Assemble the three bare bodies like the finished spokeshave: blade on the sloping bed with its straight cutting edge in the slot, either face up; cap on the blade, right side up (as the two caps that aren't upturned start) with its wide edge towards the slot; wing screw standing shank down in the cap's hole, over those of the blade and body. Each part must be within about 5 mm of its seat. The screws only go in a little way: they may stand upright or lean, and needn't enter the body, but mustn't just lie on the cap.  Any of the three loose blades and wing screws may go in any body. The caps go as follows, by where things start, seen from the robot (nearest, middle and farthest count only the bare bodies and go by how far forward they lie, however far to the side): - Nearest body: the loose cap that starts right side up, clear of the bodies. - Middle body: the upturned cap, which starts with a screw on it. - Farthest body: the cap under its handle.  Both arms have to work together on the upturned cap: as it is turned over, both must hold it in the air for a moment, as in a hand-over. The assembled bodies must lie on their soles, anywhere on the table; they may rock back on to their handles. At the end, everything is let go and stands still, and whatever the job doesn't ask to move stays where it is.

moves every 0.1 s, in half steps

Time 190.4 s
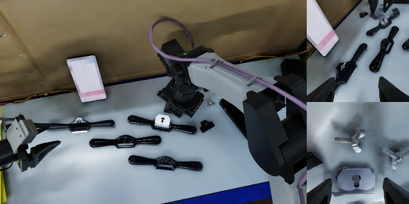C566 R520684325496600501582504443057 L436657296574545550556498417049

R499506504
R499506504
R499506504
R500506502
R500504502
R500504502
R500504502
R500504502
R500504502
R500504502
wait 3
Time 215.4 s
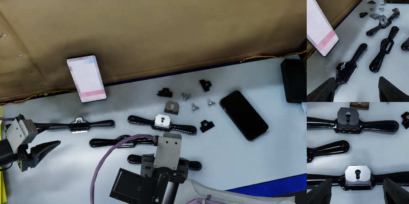C566 R508669287507579561599500488057 L436657296574545550556498417049

R508510557469500503500
R503514552464494504500
R500524547458490503500
R502528547458492503500
R508534557455494500500
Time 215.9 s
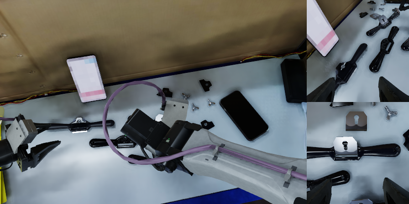C566 R511667303506588547598503482057 L436657296574545550556498417049

R509536553453492502500
R505536542454492502500
R510534547454494504500
R509534543452492504500
R508534541454492504500
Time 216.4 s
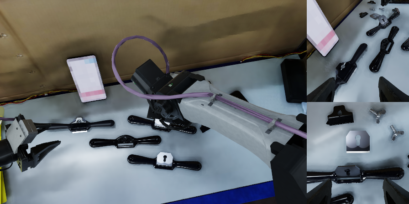C566 R512668318504596528598503478057 L436657296574545550556498417049

R511534533456494505500
R511534517458492503500
R507532508462492504500
R506532501466494505500
R507532497469494503500
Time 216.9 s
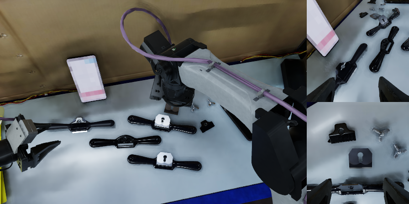C566 R514669327501599514597502477057 L436657296574545550556498417049

R505532497473496502500
R502530490477494503500
R502530490479496504500
R503530495479496504500
R503530503479498504500
